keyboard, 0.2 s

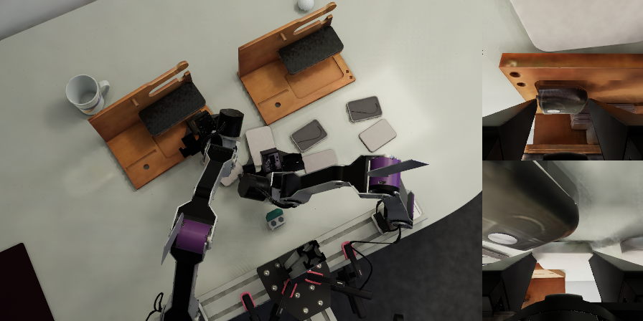R 60 1395 376, -19 70 69, -97 -1 -25, 66. L -111 1376 455, -40 70 59, -83 0 -56, 57. Camera 1407, 0 97 25, 100 0 0

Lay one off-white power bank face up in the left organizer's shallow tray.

R> x41 L> d3 r11 s4 z7
